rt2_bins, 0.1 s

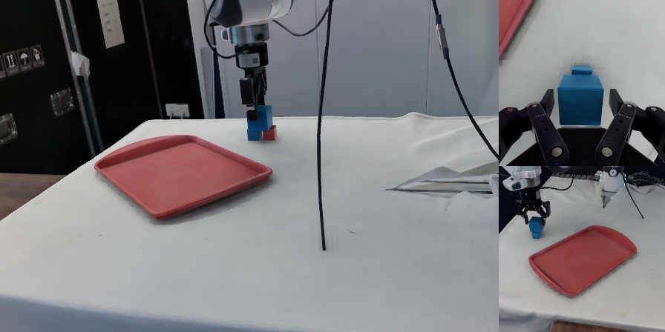R 556 -302 65, 0 0 -100, 0 -100 0, 72. Camera 245 758 382, 29 -88 -38, -96 -27 -10

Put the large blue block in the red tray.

0 128 128 132 128 128 128 37
